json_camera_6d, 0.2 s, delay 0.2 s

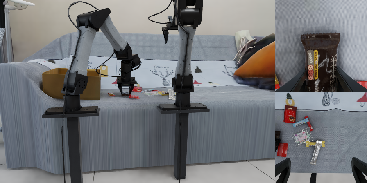R 202 -276 1069, -5 79 61, 99 -5 15, 98. L -68 10 1119, -4 87 49, 99 -1 11, 41. Camera 226, 0 -98 -18
{"right": {"position": [0.202, -0.276, 1.069], "rotation": [-0.147, -0.615, 0.775, 0.988, -0.047, 0.149], "gripper": 0.098}, "left": {"position": [-0.068, 0.010, 1.119], "rotation": [-0.102, -0.496, 0.862, 0.994, -0.014, 0.110], "gripper": 0.041}}

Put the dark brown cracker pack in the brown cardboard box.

{"right": {"position": [0.202, -0.276, 1.069], "rotation": [-0.146, -0.615, 0.775, 0.988, -0.047, 0.149], "gripper": 0.098}, "left": {"position": [-0.069, -0.008, 1.116], "rotation": [-0.103, -0.499, 0.861, 0.994, -0.016, 0.110], "gripper": 0.037}}
